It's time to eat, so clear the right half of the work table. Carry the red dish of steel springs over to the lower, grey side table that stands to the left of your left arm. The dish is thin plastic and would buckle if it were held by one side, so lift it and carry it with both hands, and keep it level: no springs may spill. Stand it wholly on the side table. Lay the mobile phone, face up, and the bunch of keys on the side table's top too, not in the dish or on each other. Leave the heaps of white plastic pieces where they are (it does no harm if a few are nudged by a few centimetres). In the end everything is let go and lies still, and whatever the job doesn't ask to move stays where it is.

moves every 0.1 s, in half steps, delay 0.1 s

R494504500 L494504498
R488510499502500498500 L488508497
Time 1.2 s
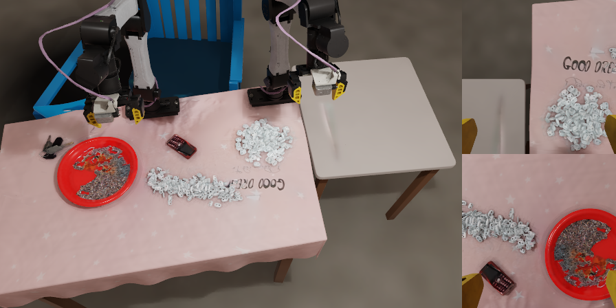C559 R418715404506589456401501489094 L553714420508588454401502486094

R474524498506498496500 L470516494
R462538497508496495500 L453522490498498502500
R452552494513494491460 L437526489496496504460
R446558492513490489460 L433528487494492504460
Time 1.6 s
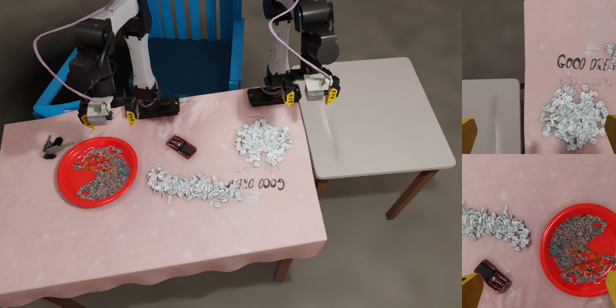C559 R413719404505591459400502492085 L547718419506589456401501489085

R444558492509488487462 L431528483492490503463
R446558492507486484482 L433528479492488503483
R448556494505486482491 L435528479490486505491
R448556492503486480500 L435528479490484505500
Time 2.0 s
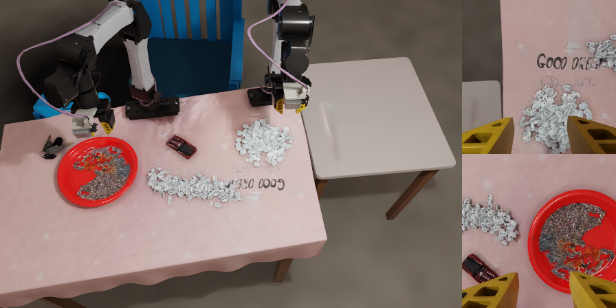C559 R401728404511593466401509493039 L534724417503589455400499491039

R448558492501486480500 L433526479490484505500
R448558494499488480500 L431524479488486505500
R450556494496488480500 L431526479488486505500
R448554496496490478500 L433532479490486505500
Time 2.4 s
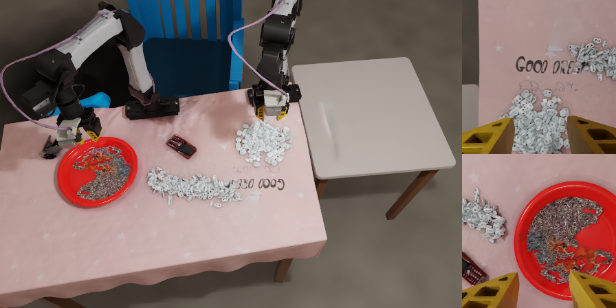C559 R390738404519593469402518492038 L520730415502588453401497490038

R448556496494492477500 L432532477492486505500
R448556496492492475500 L432534475492486505500
R448552496488494477500 L430534477492486505500
R450552498488494477500 L429534479491486507500
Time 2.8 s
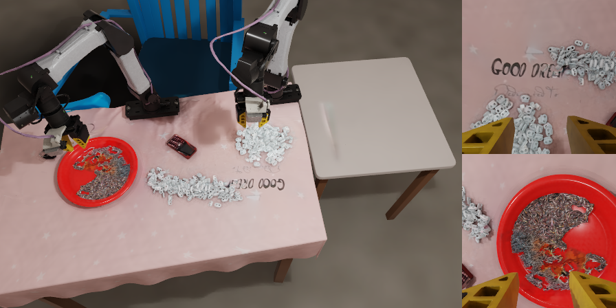C559 R379747404528591469404527493038 L507735413500587451401494489038

R448548496484496477500 L427534481491486507500
R448546496482498477500 L427534481491488507500
R444544494480500478500 L427536483491488507500
R442540494477502480500 L427536485489488507500
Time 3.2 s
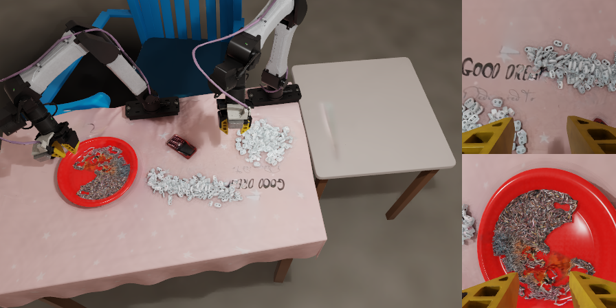C559 R368758405536586465407536493038 L494741411497586449401490488038

R442540492475502480500 L427536487489488507500
R442542494475504480500 L425534486489490509500
R444540494473506482500 L425534486491490509500
R448540496473506482500 L425534486491490509500
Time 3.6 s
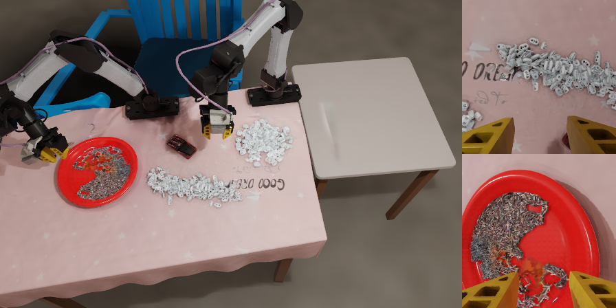C559 R356767406541580456410543494038 L481747411494584446402485487038

R458530495475506484500 L425536488491490509500
R467522491477504486500 L423532488491492509500
R485508491481502489500 L421526488489492511500
R495496490485502491500 L417522486489492513500
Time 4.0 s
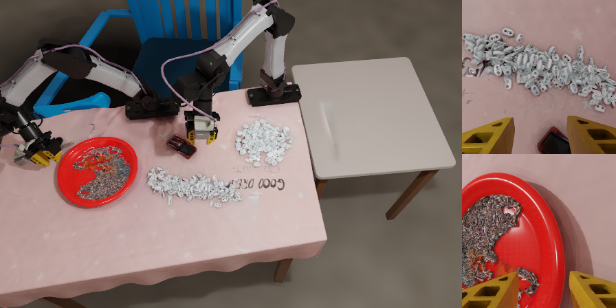C559 R348774407543574448412547494038 L468755411492583445403482487038

R503492492489500491500 L413518485487492515500
R507490492493500491500 L413518485487492515500
R506492494493500491500 L415520490489492515500
R508494497495502490500 L414520492489494515500
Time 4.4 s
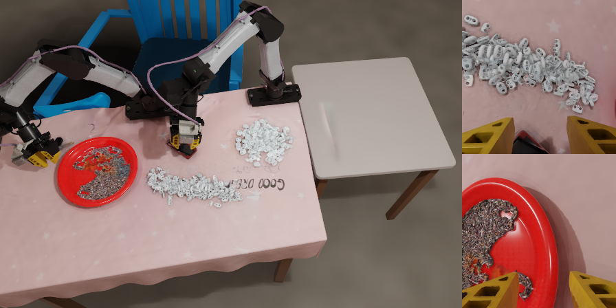C559 R347774406543573446412546492038 L455761411487581443404476487038

R508494497495502490500 L414520492491494517500
R508496499497502490500 L414522494491494517500
R508496501499500492500 L414522494491494517500
R508498501 L412524495491494517500
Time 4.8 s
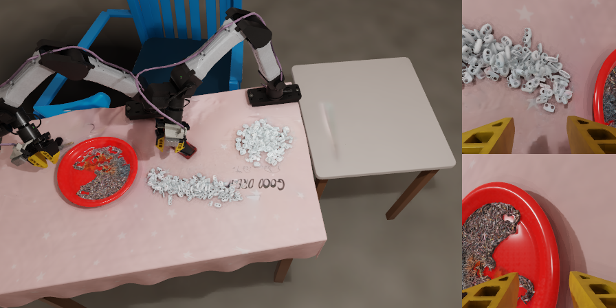C559 R347773406544571444412548491038 L443766411482579441406470487038

R506498500 L418524498491494515500
L426520496493494516500
L440516496493494514500
L452510494493494512500
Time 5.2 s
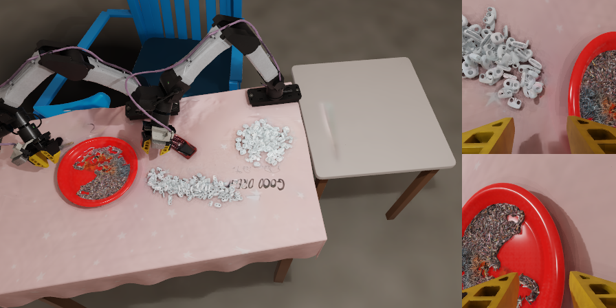C559 R348773406546569444414550491038 L429772412476576440408462488038

L460508495493496510500
L466506495496496506500
L470506496496496506500
L474506496496496504500
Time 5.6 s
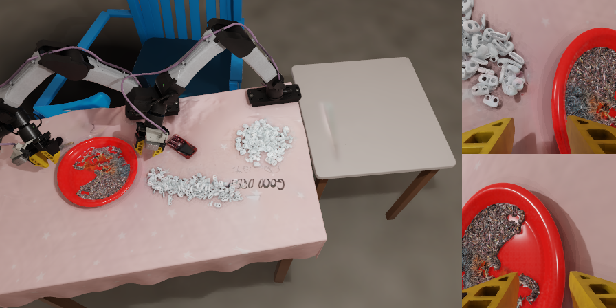C559 R348773406546569444414550491038 L423773413473574439411457488038

L482508497
L482508499
L482508497496496502500
L482508497
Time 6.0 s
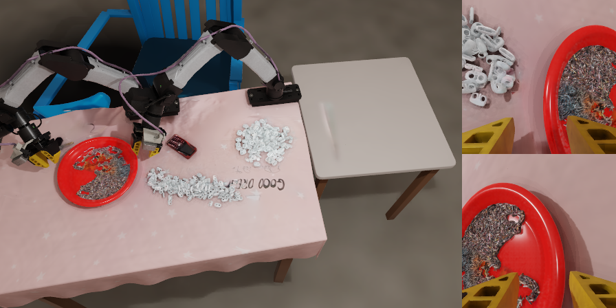C559 R348773406546569444414550491038 L420774413471573438411455488038

L488508497
L492504497
L494502496
L494502496
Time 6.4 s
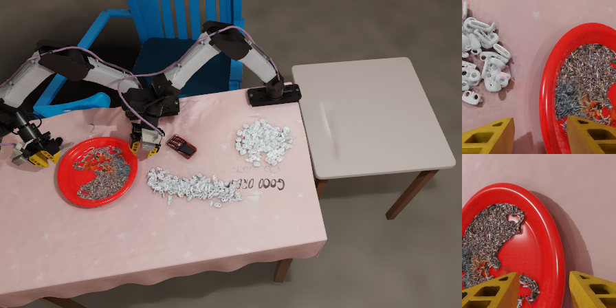C559 R348773406546569444414550491038 L419775413471573438412454488038

L494502496
L496502496
L498504498
hold
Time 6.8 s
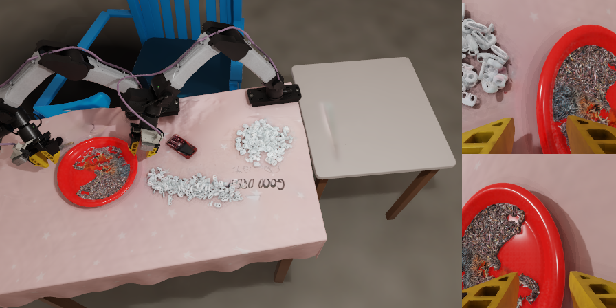C559 R348773406546569444414550491038 L418775413471572437412454487038

hold
hold
hold
hold
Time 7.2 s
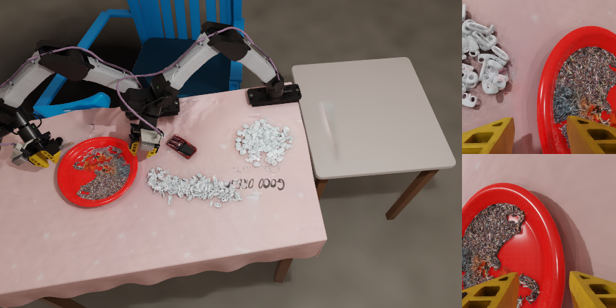C559 R348773406546569444414550491038 L418775412472572436412454487038

hold
R500506500 L496506498
R502512498 L494510498
R504530496 L487524491
R508542495 L483532489
R512542497 L483528489
R514540495 L485524489
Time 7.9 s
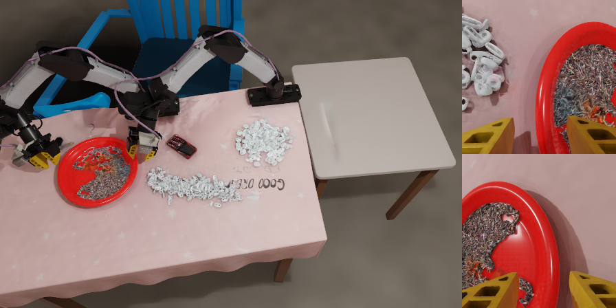C559 R348776405545569444413549491038 L416779411473572437412455487038

R513532493 L485516489
R513530493 L483512489
R512528495 L487512489
R512526497 L491514489
